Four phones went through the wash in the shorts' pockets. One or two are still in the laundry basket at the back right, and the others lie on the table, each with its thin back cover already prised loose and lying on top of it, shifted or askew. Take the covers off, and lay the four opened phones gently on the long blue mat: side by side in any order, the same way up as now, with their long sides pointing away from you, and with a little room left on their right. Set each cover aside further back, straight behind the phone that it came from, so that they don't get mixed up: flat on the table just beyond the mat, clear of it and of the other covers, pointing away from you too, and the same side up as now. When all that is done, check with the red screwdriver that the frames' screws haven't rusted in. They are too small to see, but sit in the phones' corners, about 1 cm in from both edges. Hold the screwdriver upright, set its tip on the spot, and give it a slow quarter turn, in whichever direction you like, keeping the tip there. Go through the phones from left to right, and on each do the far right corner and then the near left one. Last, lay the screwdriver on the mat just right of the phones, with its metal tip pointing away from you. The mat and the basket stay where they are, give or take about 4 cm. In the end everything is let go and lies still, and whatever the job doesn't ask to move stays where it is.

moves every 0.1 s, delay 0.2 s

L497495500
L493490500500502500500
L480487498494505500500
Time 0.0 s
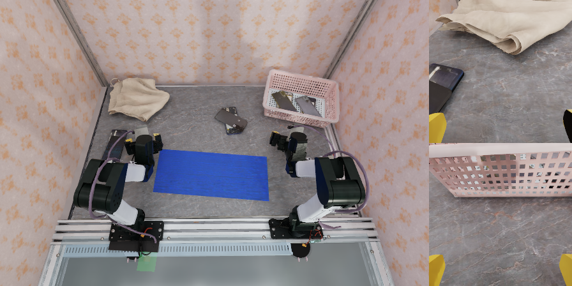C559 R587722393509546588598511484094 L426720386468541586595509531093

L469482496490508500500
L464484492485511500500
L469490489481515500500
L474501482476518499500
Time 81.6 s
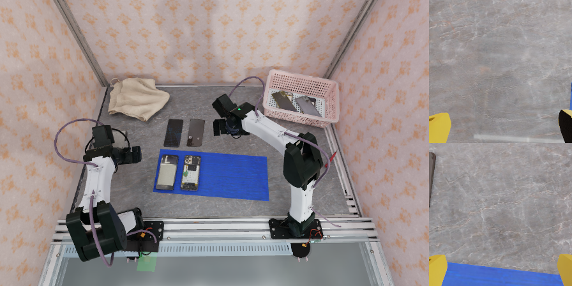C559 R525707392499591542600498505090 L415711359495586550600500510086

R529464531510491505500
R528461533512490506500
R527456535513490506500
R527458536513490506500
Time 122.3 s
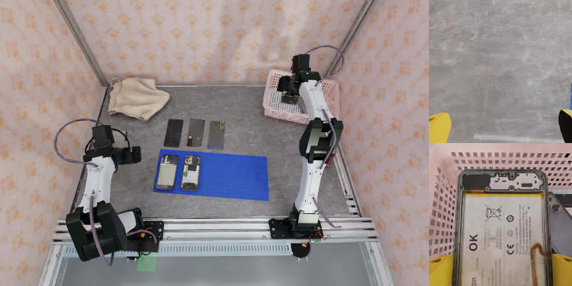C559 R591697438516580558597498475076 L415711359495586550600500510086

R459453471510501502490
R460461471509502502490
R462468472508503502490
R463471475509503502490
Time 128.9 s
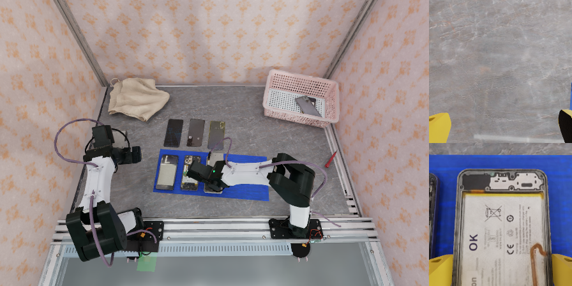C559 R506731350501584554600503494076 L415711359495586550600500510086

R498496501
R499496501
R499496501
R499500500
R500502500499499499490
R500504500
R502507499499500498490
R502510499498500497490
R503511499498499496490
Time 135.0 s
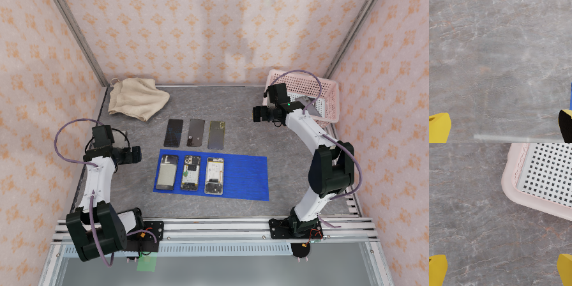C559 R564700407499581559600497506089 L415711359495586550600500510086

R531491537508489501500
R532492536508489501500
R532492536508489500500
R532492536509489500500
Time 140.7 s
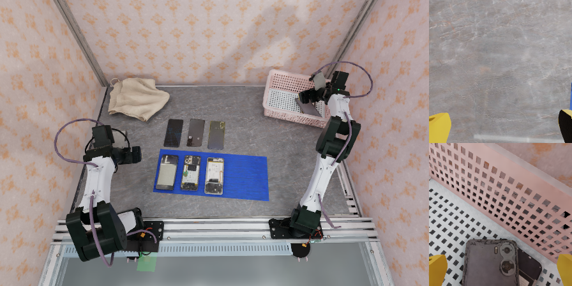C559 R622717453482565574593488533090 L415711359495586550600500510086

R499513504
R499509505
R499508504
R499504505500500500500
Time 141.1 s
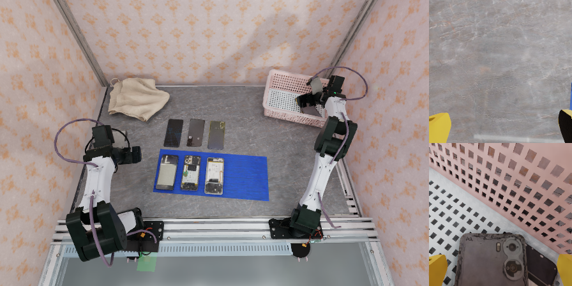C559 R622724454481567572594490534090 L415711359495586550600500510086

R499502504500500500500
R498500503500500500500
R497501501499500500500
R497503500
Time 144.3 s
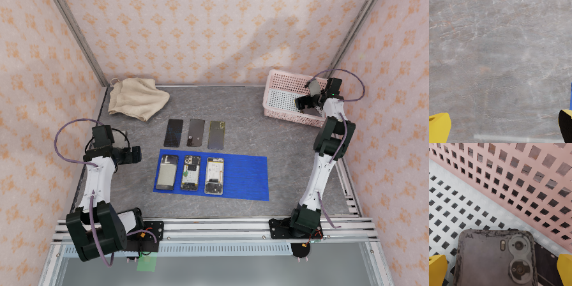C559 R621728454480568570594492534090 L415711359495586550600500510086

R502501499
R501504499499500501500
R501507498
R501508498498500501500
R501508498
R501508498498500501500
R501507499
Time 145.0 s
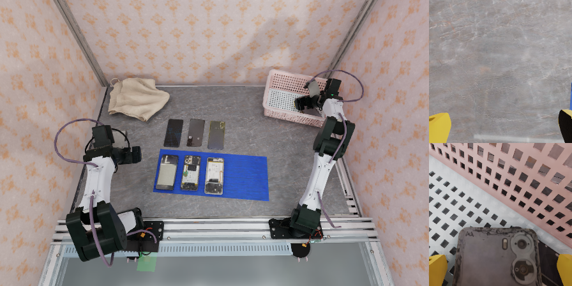C559 R621730453480569569594492534090 L415711359495586550600500510086

R501506499
R501506499498500501500
R500500500500500500500
hold
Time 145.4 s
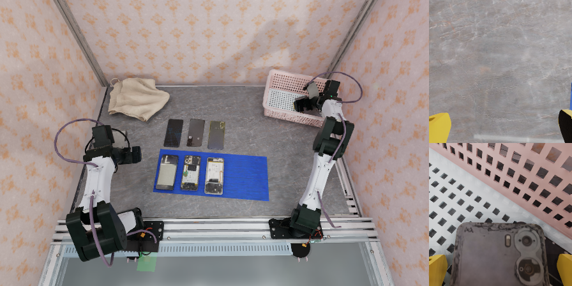C559 R621732453480570568594493534090 L415711359495586550600500510086

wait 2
R500501500500500500466
R500502500500500500466
R500503499499500500481
R499503498499500501483
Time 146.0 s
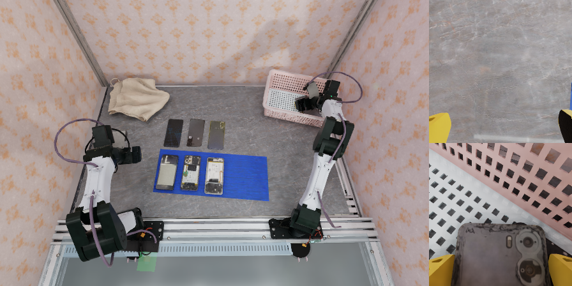C559 R621732453480570569594493534073 L415711359495586550600500510086

R499502499499500500483
R499501499499500500483
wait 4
R500492500501500500490
R500483502502500500490
R501469504505500499490
R502454506507500498490
R501440506508500497490
R501426506509500497490
R501428506509501497490
R497420502508502496490
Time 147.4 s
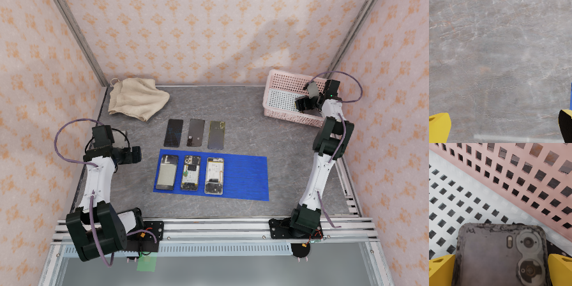C559 R621731454480570569594492534073 L415711359495586550600500510086

R497428500507502497490
R494420497505503497490
R497428498506503498490
R494423494505504498490
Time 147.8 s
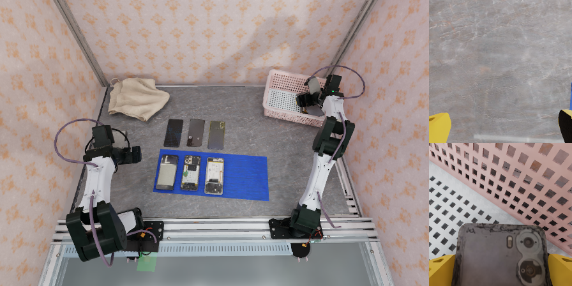C559 R620723454482570569594491534073 L415711359495586550600500510086

R491419489504505498490
R493426491504505498490
R488422489505505498490
R485421485504506498490
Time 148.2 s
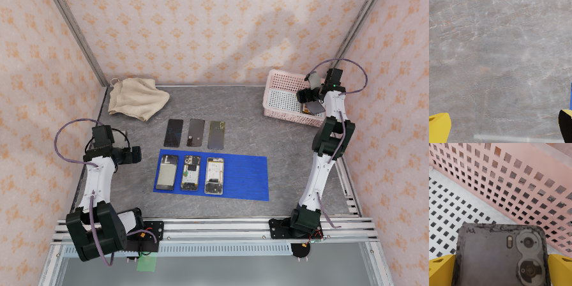C559 R617714453484572567594491532073 L415711359495586550600500510086

R490432486504506499490
R483434483504506500490
R478438480503507500490
R470441477503508500490
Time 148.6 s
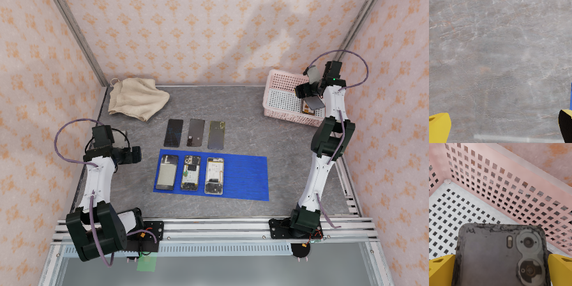C559 R612705450487573567595490529073 L415711359495586550600500510086

R463444477504508500490
R460451479505508500490
R463456482507509500490
R466460485509510500490
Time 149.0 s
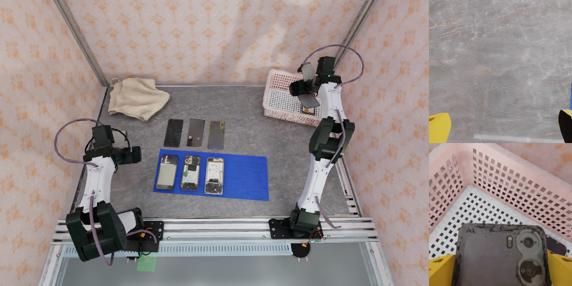C559 R601699445489575565596492527073 L415711359495586550600500510086

R468461487510511499490
R468459488512511500490
R468457488514511500490
R468456487514511501490
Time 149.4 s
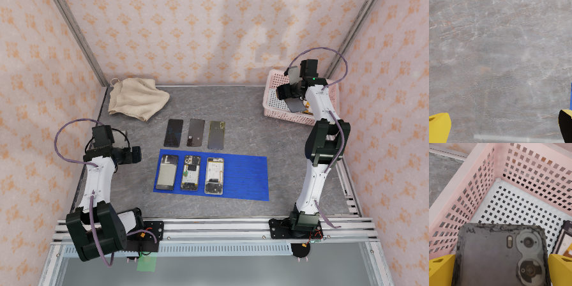C559 R585700438492578562597492522073 L415711359495586550600500510086

R470455487515511501490
R470454488516511501490
R470454486516511502490
R471453486516511502490
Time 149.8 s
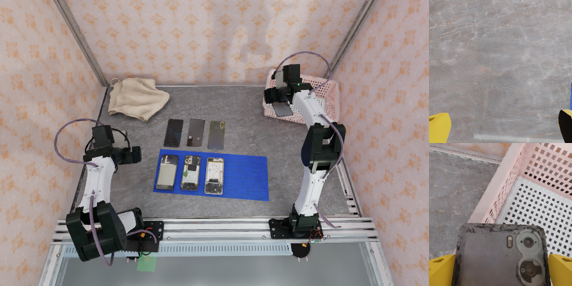C559 R573699432495577564598491518073 L415711359495586550600500510086

R471452485516511502490
R472457485516512502490
R472462484516512502490
R475474486514512503490
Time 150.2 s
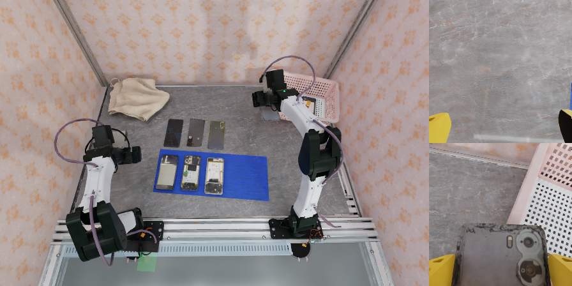C559 R557697425499573568599489512073 L415711359495586550600500510086

R479482488513511504490
R486491493511511504490
R490497496510510504490
R491501499509510504490
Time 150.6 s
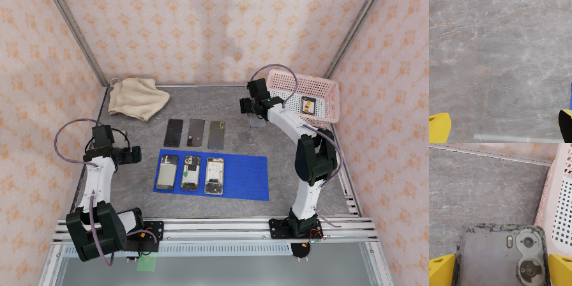C559 R546702419503572569599488508073 L415711359495586550600500510086

R490508499507509504490
R488516498506508504490
R487525498505508504490
R488529496505508503490
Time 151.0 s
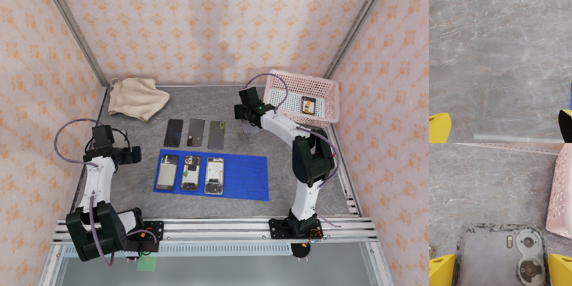C559 R541708416505570571599490503073 L415711359495586550600500510086

R490524498505508504490
R494512502507507504490
R496505505507507504490
R497503505507507504490
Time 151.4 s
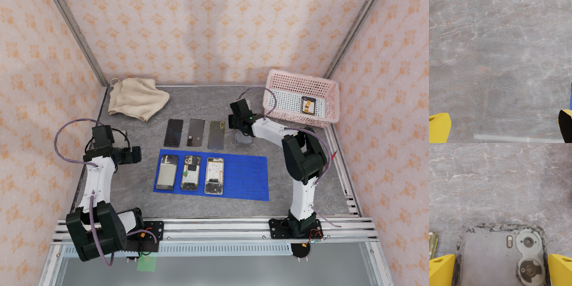C559 R537720412506573569600491501073 L415711359495586550600500510086

R497504504506506503490
R498505502505505503490
R499503502505505502490
R501499504505505502490
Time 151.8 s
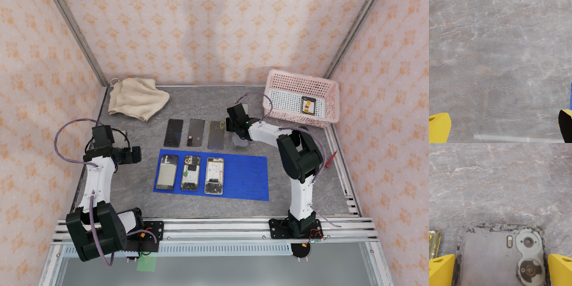C559 R535725411506572569600493498073 L415711359495586550600500510086

R500497504505505502490
R501498504505504502490
R501500503505504501490
R501500502504504501490
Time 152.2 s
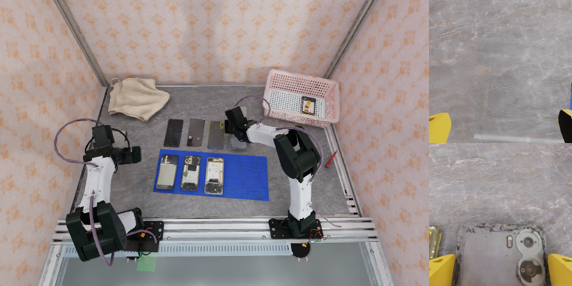C559 R534728411506571570600495497073 L415711359495586550600500510086

R502497503504504501490
R503494504504504501490
R504492505505504501490
R504492505504504500490
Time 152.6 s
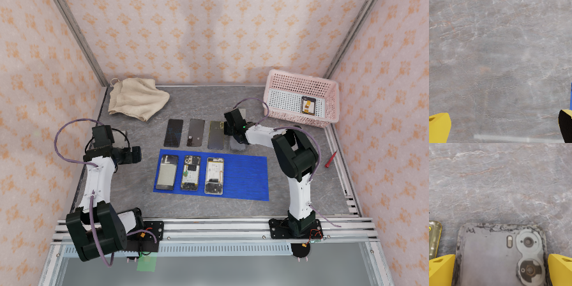C559 R533730410506572570600495497073 L415711359495586550600500510086

R504492505504504500490
R504492504504504500490
R504492504504503500490
R503491504504503501490
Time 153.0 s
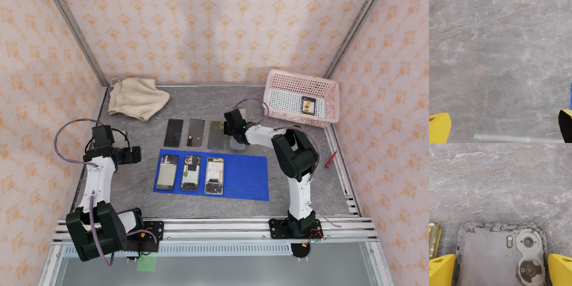C559 R533730410506571570600495496073 L415711359495586550600500510086

R503491504504503501490
R504492504504503500490
R503492504504503500490
R504492504504503500490
R504492504504503500490
R504492504504503500490
R504492504504503500490
R504492504504503500490
R503492504503503501490
R502493503503502501490
R501494502
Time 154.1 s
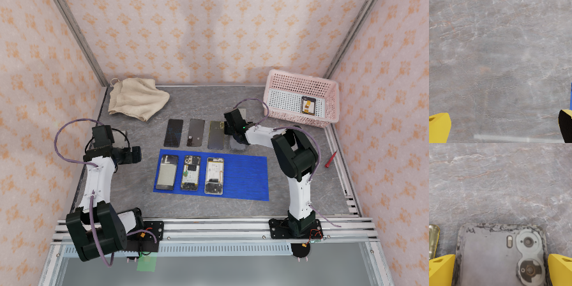C559 R534730411507570571600495495073 L415711359495586550600500510086

R501494502
R501494502
R501494501
R501494501
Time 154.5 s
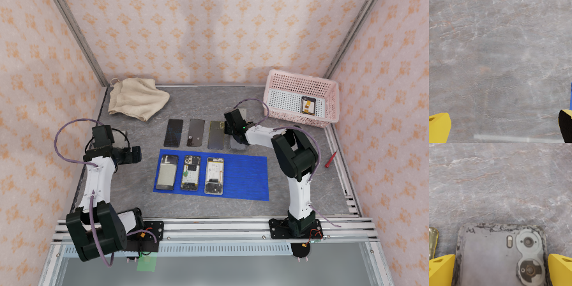C559 R534730411508569572600495494073 L415711359495586550600500510086

R501495501
R501494502
R501494502
R501497501500501500490
R501500501
R501501500
R501504500499501500490
R501507499498501499490
R501509499
R501509499
R501508499498500499490
R501507499
R501508499498500499490
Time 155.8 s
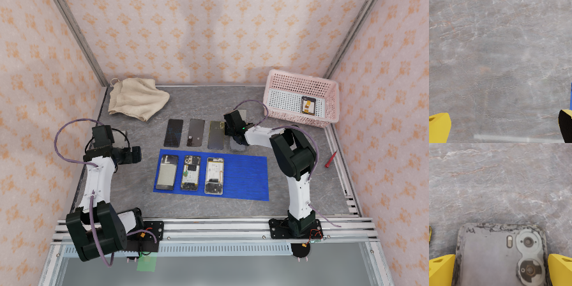C559 R534732411509571570600494494073 L415711359495586550600500510086

R501509499
R501510499497500499490
R500500500500500500490
R500500500
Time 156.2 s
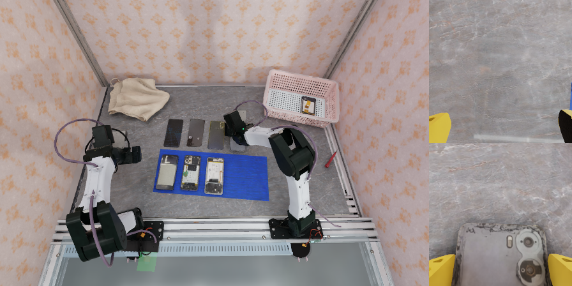C559 R534733411509571570600493493073 L415711359495586550600500510086

hold
hold
R500500500500500500514
R500500500500500500511
R500501500500500500509
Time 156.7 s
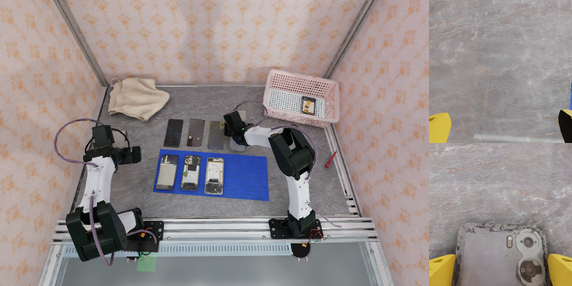C559 R534733411509571570600493493074 L415711359495586550600500510086

hold
hold
hold
hold
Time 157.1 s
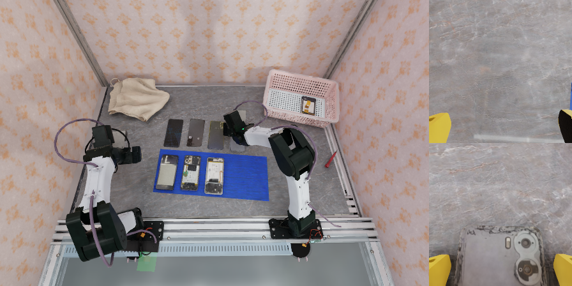C559 R534733411509570570600494493084 L415711359495586550600500510086

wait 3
R499492501501500501500
R498482503503500502500
R497468505505500503500
R495453507507500505500
R500440510508500504500
R506428513508500504500
R513423514508500503500
R520425513506500502500
R528432510504500500500
R531436509502500499500
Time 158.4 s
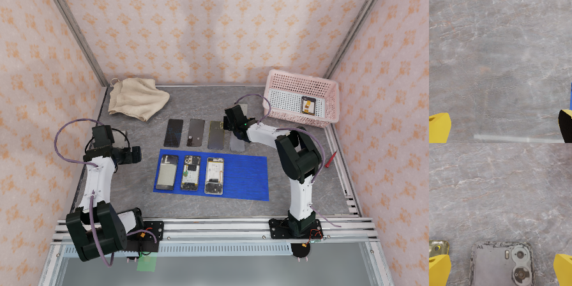C559 R535719414508566575600497492084 L415711359495586550600500510086

R530439507502499498507
R530439506502498499507
R533442506502498499500
R536443506501498500500
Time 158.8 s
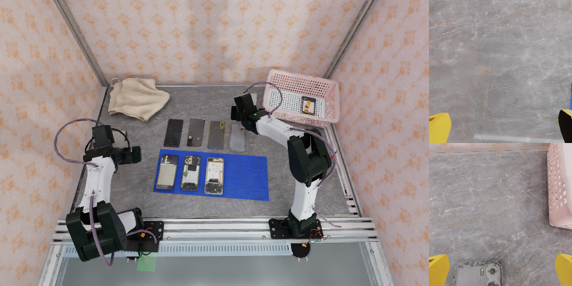C559 R544707417512565575599495489090 L415711359495586550600500510086

R540452508500499501500
R541459509499499502500
R540475510497499502500
R536487510495499502500
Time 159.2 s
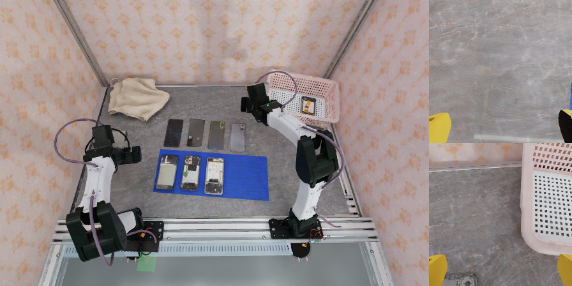C559 R556699421515566574599494485090 L415711359495586550600500510086

R536491511495498503500
R537494513495498504500
R540497513494499504500
R541497513495499503500
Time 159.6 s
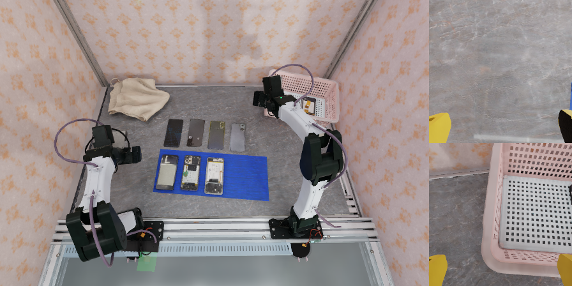C559 R569697426517568571598496481090 L415711359495586550600500510086

R540495511495498503500
R539494510496498503500
R540495510495498503500
R540497510495498504500
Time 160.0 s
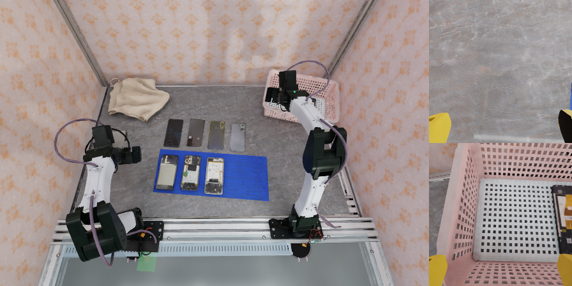C559 R584698430518571568597497476090 L415711359495586550600500510086

R540501509495498504500
R539504507494497504500
R538509507494497504500
R536511508494497504500
